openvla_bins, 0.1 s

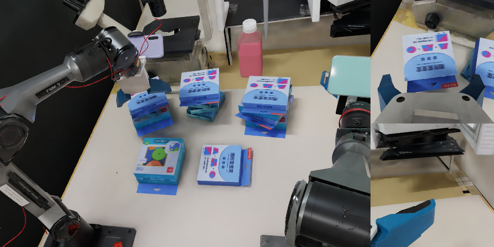R 407 -99 779, 44 -52 73, 89 17 -42, 128. L -114 -75 934, 11 18 98, 96 -28 -6, 128. Camera 761, -21 -64 -74

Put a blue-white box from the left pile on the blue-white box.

128 128 128 128 128 128 254 126 121 140 126 125 125 255
